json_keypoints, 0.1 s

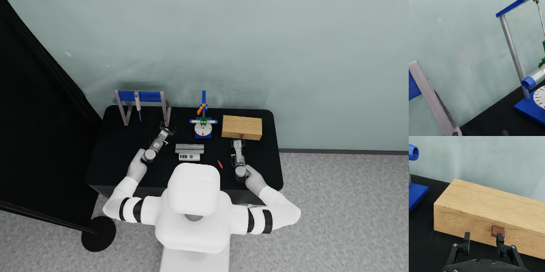R 545 -206 72, 97 6 -22, 10 -98 19, 42. L 585 226 126, 95 -31 -9, -32 -88 -36, 69. Camera -157 -39 1333, 49 3 -87, 8 -100 1
{"right": {"points": [428.3, -213.2, 97.9, 542.2, -176.3, 66.2, 548.3, -236.5, 78.0]}, "left": {"points": [470.9, 263.2, 137.6, 570.2, 187.1, 110.2, 598.8, 265.5, 142.4]}}

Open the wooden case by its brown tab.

{"right": {"points": [431.6, -226.8, 101.0, 547.9, -195.5, 70.0, 547.7, -260.8, 72.1]}}
